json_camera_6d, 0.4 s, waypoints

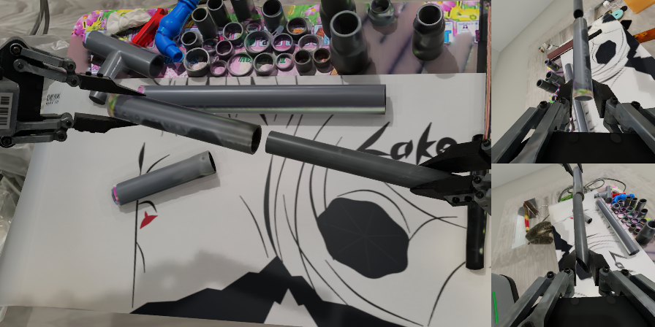R 140 12 507, -62 12 77, 35 -84 42, 19. L -104 -51 596, 93 10 36, -18 96 22, 25. Camera 705, -22 -35 -91
{"right": {"position": [0.140, 0.012, 0.507], "rotation": [-0.698, -0.534, -0.477, 0.354, -0.837, 0.418], "gripper": 0.019}, "left": {"position": [-0.104, -0.051, 0.596], "rotation": [0.323, 0.273, -0.906, -0.184, 0.957, 0.222], "gripper": 0.025}}

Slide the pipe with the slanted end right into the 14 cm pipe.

{"right": {"position": [0.136, 0.018, 0.573], "rotation": [-0.385, -0.482, -0.787, 0.212, -0.876, 0.433], "gripper": 0.000}, "left": {"position": [-0.105, -0.051, 0.595], "rotation": [0.322, 0.274, -0.906, -0.185, 0.957, 0.224], "gripper": 0.000}}
